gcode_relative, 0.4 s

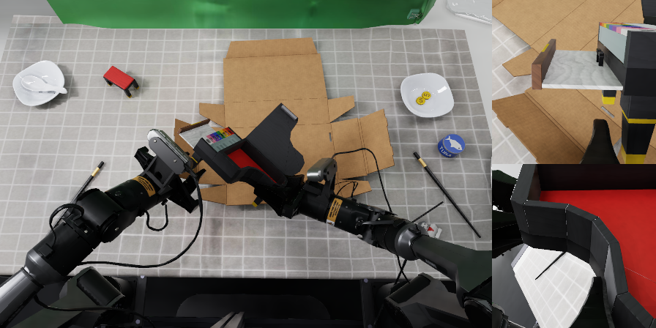R 210 -26 153, 40 89 -21, 56 -42 -71, 55. L 234 121 194, 59 -45 -68, -68 -72 -11, 39. Camera 2 2 856, 34 2 -94, 2 -100 -2

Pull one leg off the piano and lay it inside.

T1 G91 G1 X0.0 Y0.0 Z0.0 A0.0 B0.0 C0.0 S40.3
T2 G91 G1 X1.2 Y-0.1 Z-4.0 A0.1 B0.3 C0.4 S2.2
